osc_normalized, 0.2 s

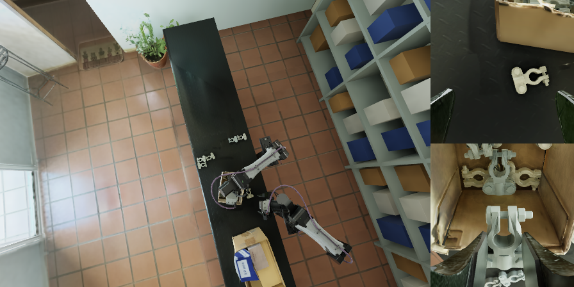R 316 -97 182, 10 22 -97, 92 -40 0, 28. L 201 66 181, 80 -20 -57, -24 -97 -1, 87. Camera 411 -145 1331, -4 -17 -98, -97 25 0

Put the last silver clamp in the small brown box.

[-0.013, 0.000, -0.157, -0.001, 0.002, -0.012, 1.00, 0.000, 0.000, 0.000, 0.000, 0.000, 0.000, -1.00]
